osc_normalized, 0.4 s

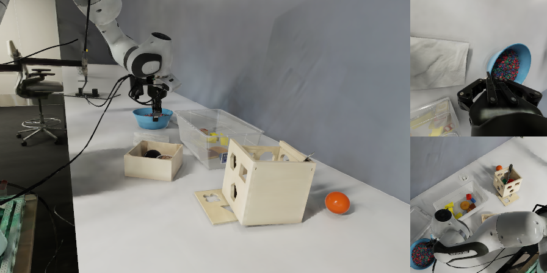R 535 454 59, 6 37 -93, 16 91 38, 4. Camera 208 -636 356, 44 85 -31, 90 -44 5

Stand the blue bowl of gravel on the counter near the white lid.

[0.002, -0.001, 0.006, 0.000, 0.000, 0.000, -0.01]
